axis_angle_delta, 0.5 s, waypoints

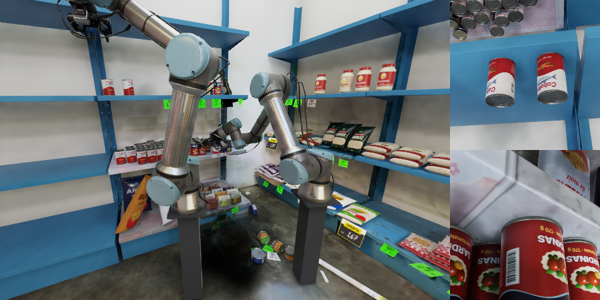R 545 224 482, 44 72 -53, -85 52 0, 73. L 199 656 1051, 84 14 -53, -17 99 0, 66. Camera -771 231 794, 96 -12 -26, -13 -99 -1

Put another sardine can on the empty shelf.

right position: 0.4 0.8 -0.4; rotation: 0.79 -0.59 0.18 0.2; gripper: 3.2
left position: 0.0 0.0 0.0; gripper: 6.6
